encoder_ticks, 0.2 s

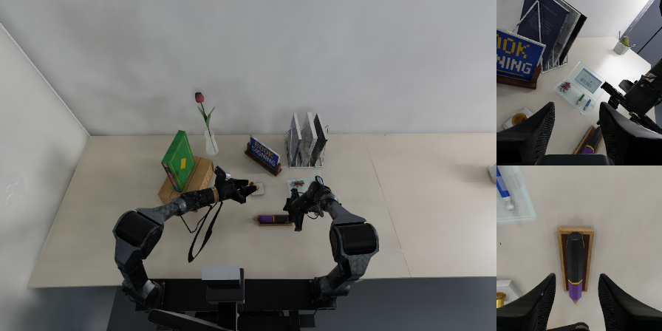R joints 5 97 -48 29 48 76, 270 -198 69, 0 35 -94, -100 1 0, 46. L joints -30 106 -52 54 -45 -62, 348 -45 179, 39 -87 -29, -74 -48 47, 48. Camera -100 -24 1043, 53 -2 -85, -2 -100 1
2101,3147,1496,2375,2598,2908,46,1703,3260,1456,2665,1536,1340,48

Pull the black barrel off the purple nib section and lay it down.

2102,3165,1506,2387,2574,2890,45,1703,3260,1456,2665,1536,1340,48
